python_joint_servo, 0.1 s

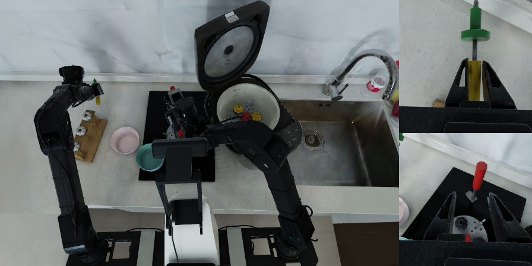R joints 50 118 -80 -29 -29 -4, 447 40 394, 82 34 -46, 40 -92 4, 45. L joints 9 131 -116 23 -6 -13, 579 400 283, 56 0 -83, 26 -95 17, 17. Camera 20 -43 1116, 39 0 -92, -3 -100 -1
right.servo_j([0.877, 2.067, -1.393, -0.501, -0.515, -0.066])
right.gripper.move(0.045)
left.servo_j([0.164, 2.279, -2.020, 0.396, -0.109, -0.225])
left.gripper.move(0.017)

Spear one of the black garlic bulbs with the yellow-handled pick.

right.servo_j([0.907, 1.973, -1.232, -0.581, -0.462, -0.138])
left.servo_j([0.112, 2.243, -1.973, 0.429, -0.155, -0.321])
left.gripper.move(0.000)
